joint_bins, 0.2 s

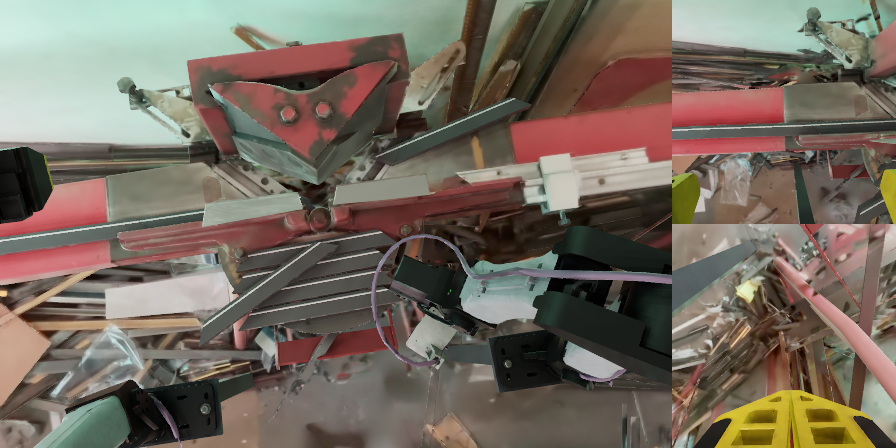R joints 57 102 24 -15 6 -82, 106 -177 -75, 5 -10 -99, 65 76 -5, 0. L joints 12 76 98 -83 6 12, 272 353 326, 48 0 -87, -1 -100 -1, 94. Camera 58 24 824, 23 -3 -97, -14 -99 0

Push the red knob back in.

135 119 133 111 127 138 0 128 128 128 128 128 128 255
